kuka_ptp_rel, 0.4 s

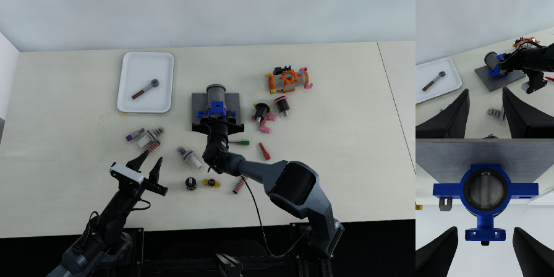R joints 58 118 -69 -90 46 -49, 397 -13 106, 86 -2 -51, 4 100 2, 60. L joints -36 36 -6 -32 -14 30, 221 179 212, 87 -45 -23, -46 -89 0, 42. Camera -5 42 993, 34 -2 -94, -3 -100 1

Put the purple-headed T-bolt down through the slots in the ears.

R: PTP_REL {A1 0.68, A2 -1.47, A3 1.26, A4 0.67, A5 0.50, A6 -0.27}
R: GRIP(60.8)
L: GRIP(41.9)
